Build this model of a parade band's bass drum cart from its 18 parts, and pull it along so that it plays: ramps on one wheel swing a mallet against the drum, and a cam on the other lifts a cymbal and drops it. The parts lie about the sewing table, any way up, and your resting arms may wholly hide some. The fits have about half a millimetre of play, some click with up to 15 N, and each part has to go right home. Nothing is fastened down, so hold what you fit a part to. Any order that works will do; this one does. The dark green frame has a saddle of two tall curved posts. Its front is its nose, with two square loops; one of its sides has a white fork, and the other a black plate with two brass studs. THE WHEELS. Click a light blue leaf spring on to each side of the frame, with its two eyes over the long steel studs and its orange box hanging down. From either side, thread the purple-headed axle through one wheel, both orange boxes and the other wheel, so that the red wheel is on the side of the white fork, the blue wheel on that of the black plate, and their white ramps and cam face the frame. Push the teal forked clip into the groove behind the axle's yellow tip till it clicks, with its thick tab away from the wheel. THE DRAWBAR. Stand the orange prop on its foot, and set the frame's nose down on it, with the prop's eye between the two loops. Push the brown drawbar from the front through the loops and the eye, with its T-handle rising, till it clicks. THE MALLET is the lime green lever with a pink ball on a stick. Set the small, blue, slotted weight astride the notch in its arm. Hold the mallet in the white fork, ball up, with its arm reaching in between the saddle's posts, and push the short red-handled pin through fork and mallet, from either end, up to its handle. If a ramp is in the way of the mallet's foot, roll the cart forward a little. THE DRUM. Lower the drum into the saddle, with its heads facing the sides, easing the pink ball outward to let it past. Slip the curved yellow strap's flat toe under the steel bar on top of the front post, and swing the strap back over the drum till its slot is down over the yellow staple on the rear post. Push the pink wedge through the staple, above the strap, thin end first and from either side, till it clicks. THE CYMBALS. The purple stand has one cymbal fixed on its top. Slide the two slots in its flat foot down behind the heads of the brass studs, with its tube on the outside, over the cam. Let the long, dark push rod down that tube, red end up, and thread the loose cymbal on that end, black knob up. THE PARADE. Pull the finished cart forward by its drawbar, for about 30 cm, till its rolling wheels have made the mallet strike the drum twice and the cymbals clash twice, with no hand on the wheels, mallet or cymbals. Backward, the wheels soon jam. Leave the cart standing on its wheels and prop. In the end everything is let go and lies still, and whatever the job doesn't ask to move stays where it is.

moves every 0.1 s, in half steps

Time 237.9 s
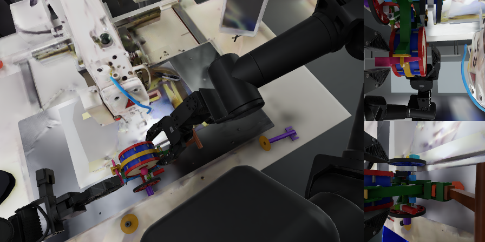C567 R480656286442577472546503411075e587562318 L461645266589501546502400499030e397574191

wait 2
R505490503 L493498496
R512480504 L484498492
R520458510 L466502482
R525442513 L451504477
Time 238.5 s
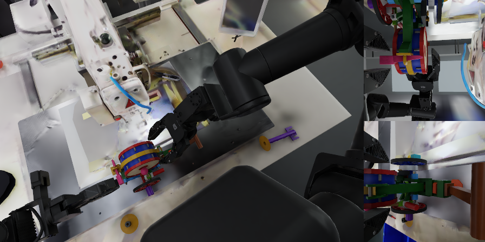C567 R484651287443577471547502412075e592560316 L457644264589500545501400498030e398574189

R531438523 L436510471503498504500
R539442529 L427516467504498505500
R560472545 L421526466504498505500
R576498558 L419532465506500505500
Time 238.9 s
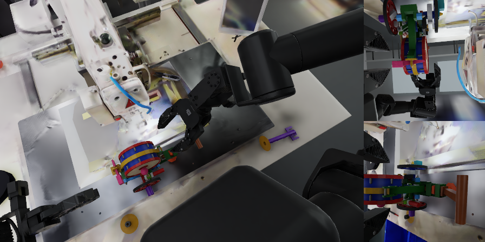C567 R491643292443577472548503412075e603558311 L444647258589500545503400495030e398575186

R596524563503504495472 L439530470504498505500
R605534566510504489472 L457524478503498504500e500516491
R609538563517504480478 L479512489
R608538561524502472493 L493506496
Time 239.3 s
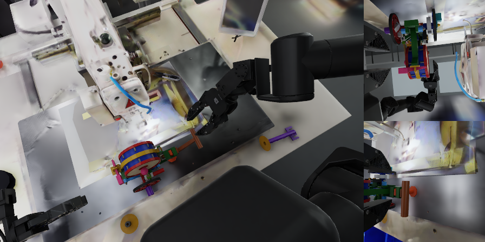C567 R516651308453586481547506412049e620567303 L434651253589501546506400492030e398578186

R607534558526502466500e523496478 L500500500
R608536556526504464500e515490483
R609536559523504465500
R609536554518506466500
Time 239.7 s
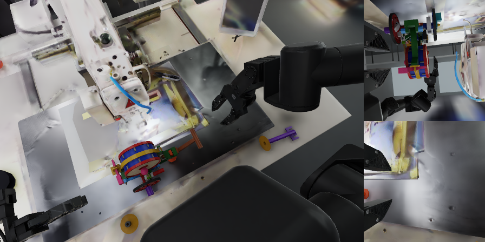C567 R539659321477597498547509412048e624567299 L434651253589501546506400492030e398578186

R612540554514508469500
R612540554511508470500
R613542547508510472500e508494489
R614540546505512473500e503478490
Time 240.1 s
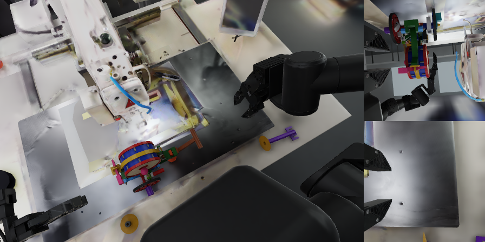C567 R559667330495600506544507411048e627569297 L434651253589501546506400492030e398578186

R619532523504512475500
R619530496500512478500
R613524460498508486500
R610516440498506490500e499402454
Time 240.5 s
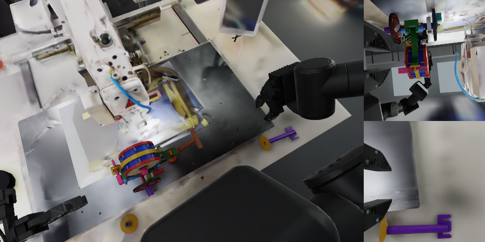C567 R585674328511599506538502408048e628559291 L434651253589501546506400492030e398578186

R610514427499504493500e493398449
R608516427
R586528439
R566534455
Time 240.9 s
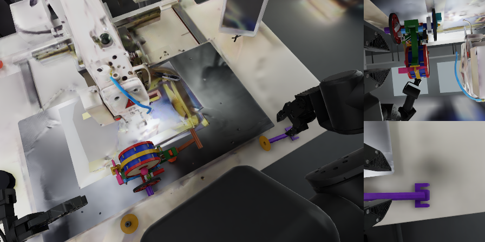C567 R603678316513599507538501407048e627545283 L434651253589501546506400492030e398578186

R533532476
R517528489
R504516497
R502506496
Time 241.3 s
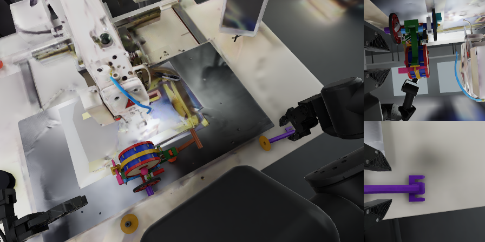C567 R606682314514599506538500407048e628547284 L434651253589501546506400492030e398578186

hold
hold
R501508498500502500487
R503514499500502500487
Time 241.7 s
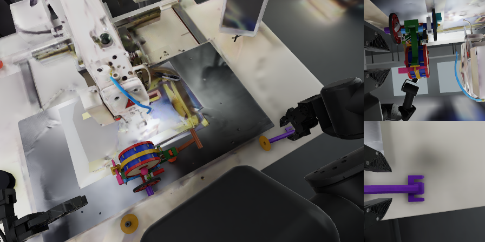C567 R606683314514599506537501407042e628548284 L434651253589501546506400492030e398578186

R504526497500500500490
R505534498
R506536497
R505534498
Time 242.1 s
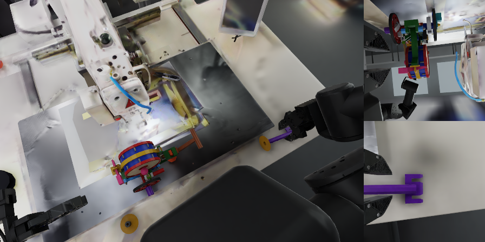C567 R607688314514599507537501407036e629552286 L434651253589501546506400492030e398578186

R505532498
R504530497
R503520499
R503514499
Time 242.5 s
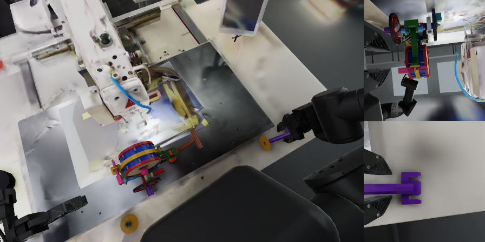C567 R608694314514599506537501407036e630557288 L434651253589501546506400492030e398578186

R502508501
hold
R498502499503500499465
R498500499503500499465
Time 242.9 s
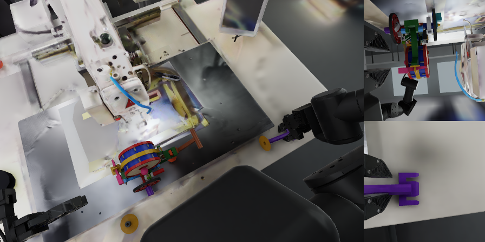C567 R609694315515599507537501407022e630558288 L434651253589501546506400492030e398578186

R496500495500500500475e495496506
R498500499500500500484
R500500500500500500484
R500500500500500500484
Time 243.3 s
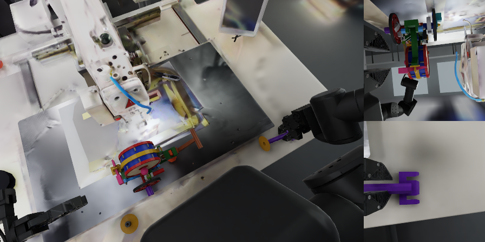C567 R608695314515599507537501407017e630558289 L434651253589501546506400492030e398578186

hold
hold
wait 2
R500490500 L507494504509506505540
R500478500 L514488507517512507540
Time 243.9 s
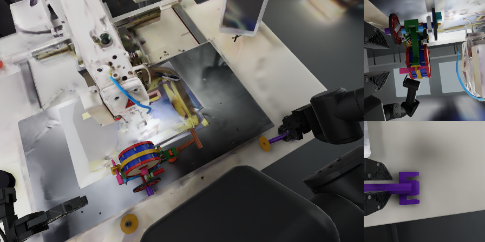C567 R608694314514599507537501407017e629555288 L435651254590501544507401488048e398578186

R492448503 L529472517534522513540
R483426502499498502490 L543462522549530519534
R461406502497494505490 L549452528557534521523
R445394501496492507490 L551452529559536521513
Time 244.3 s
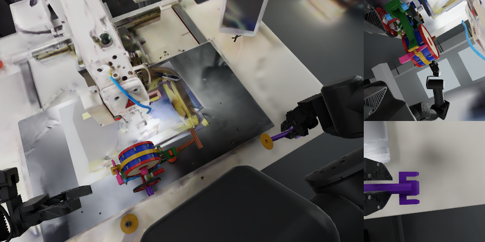C567 R603679312512599503538498408017e626543283 L443644257597503524514413454089e397577189

R428394501497488510490e465414450 L551452529560536522500
R418398502496486512490e468426449 L551452529560538522500
R404418498494482512490 L551452529558538523500
R390436495494480512490 L550452530558536523500
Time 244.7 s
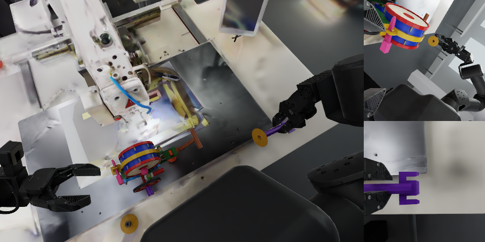C567 R588662310505600499546497411017e621531275 L452636262599512503510438422091e397574194

R375456489493478514490 L550452530560536522500e503484529
R369468488492478516490 L550454530560538522500
R367474483489476517490e479522557 L550452530560538522500
R367474483486474518490e467518564 L551454529560538522500
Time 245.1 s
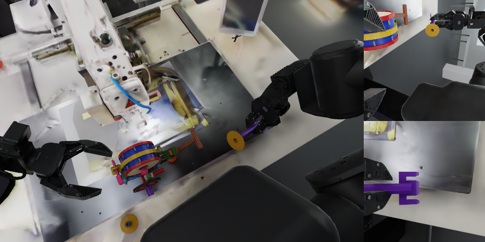C567 R562655307494599491559496419017e620535282 L461627268594531487494477403091e398570200

R369474484486470518490 L550452530560536522500
R368476481485470519490 L550452530560538522500
R369476479484468519490 L550450530559538521500
R369476479481468519490 L550450530560538522500
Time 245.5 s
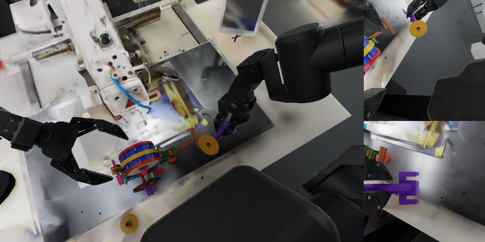C567 R536649303484596478575497434017e611539296 L470619274583553481468516406091e401563208

R372474481481466519490 L551452529560538522500
R375470480480464521490 L551452529560538522500
R381466481480464521490 L551454529559536521500
R387464484479466518490e408516542 L551454529556536522500
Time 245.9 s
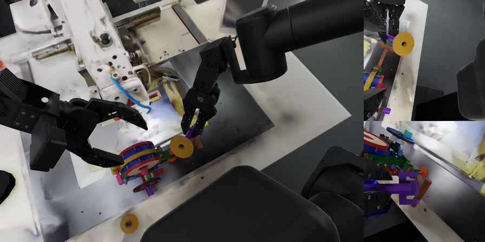C567 R508642298478588457591502458017e594542308 L481609281566574491439546436091e405554214

R415472490485476515490e428514530 L548474520543528518500
R445482494491484509490 L547492513532522512500
R475492496495492504490 L532510503515512506500
R489496499 L526512498506506501500
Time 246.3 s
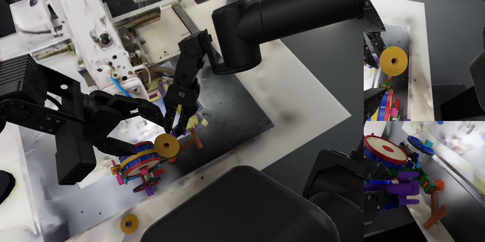C567 R498638297477584450594506467017e584544311 L488608283560580498428552453091e408550217

R499500502 L513510498
L506504497
hold
hold
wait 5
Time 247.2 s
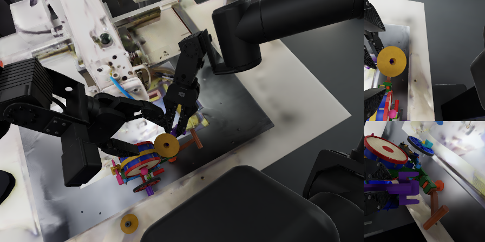C567 R498638297477584450594506467017e584544311 L489609283560580498428552454091e408550218

L504506497500500500490
L508512497500500500490
L513524496502500501492
L516530495
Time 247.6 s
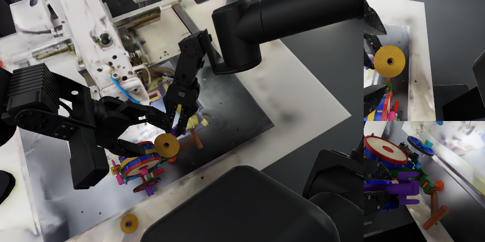C567 R498638297477584450594506467017e584544311 L491612283559580499428553455082e408550218

L517530493501500498500
L518530496
L516528495
L515524497
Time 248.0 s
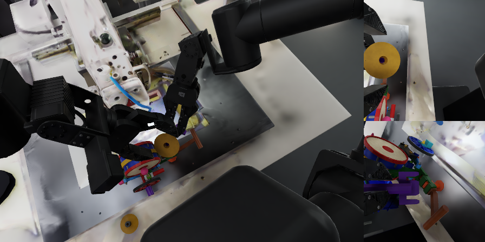C567 R498638297477584450594506467017e584544311 L494617282560580500428554455082e408552219

L512518499
L508514497
L503508499
L501504498
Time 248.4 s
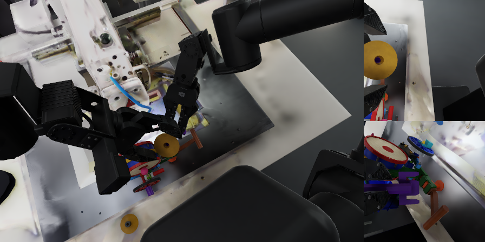C567 R498638297477584450594506467017e584544311 L496619282560580499428554455082e408552220

L498502499500500500460
L498502499500500500460
L500502500500500500460
L500502500500500500460
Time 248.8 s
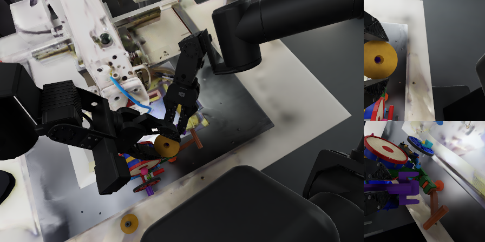C567 R498638297477584450594506467017e584544311 L496620282560580499428553455063e408552220

L500500500500500500460
L500500500500500500460
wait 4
R500498500498500499514
R500498500498500499512
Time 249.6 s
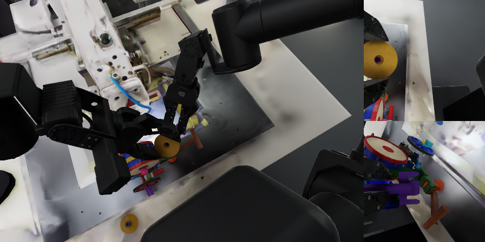C567 R498638297477583450594506467021e584544311 L496620282560580499428554455063e408552220

R500500500500500500510
R503504499
hold
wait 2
R503492506
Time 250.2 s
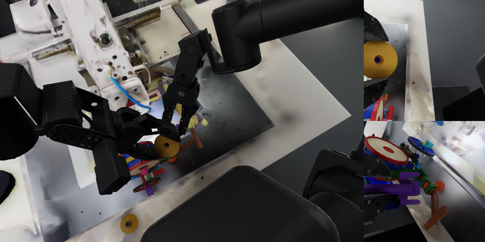C567 R498638297477583450594506467027e585544311 L496620282560580499428553455063e408552220

R505480512
R515464528
R525454542
R548466563503506499500
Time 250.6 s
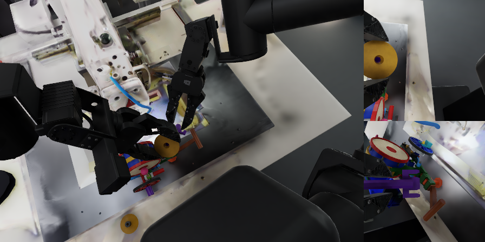C567 R501633301478584449594505467027e588544310 L496620282560580499428553455063e408552220

R570482574503508499500
R590500583501510498500 L488500510496490500490
R601510588502512496500 L476500519490482502490
R601514588502512496500 L454498532479466501490
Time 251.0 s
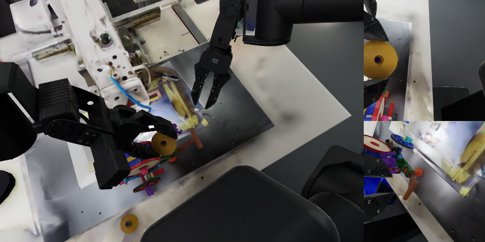C567 R522632319478585452592502462027e601549308 L493620284560580500432550446063e408552219

R594512583501512498500e540520489 L435496543471454499490
R569510563501510498500e522508491 L421498540467450499490
R549506544501506498500 L419498530463450497490
R523500521 L421498518458450494490
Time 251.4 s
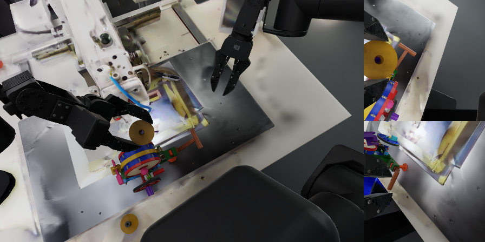C567 R534634330477586454590502457027e606552307 L479619291561579500457533416063e407552215

R507500508 L425498506455452490490
Re492486498 L433498494456458489490
Re490482497 L440500489459462488490
L460512490472474490490
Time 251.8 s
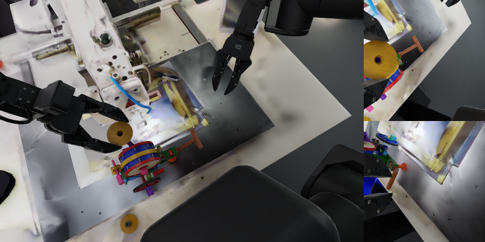C567 R535634330477585454590501457027e606551307 L467619290568574495485507401063e405553212

L472526492481482493490
L487530495489492494490
L494528499
L498516499
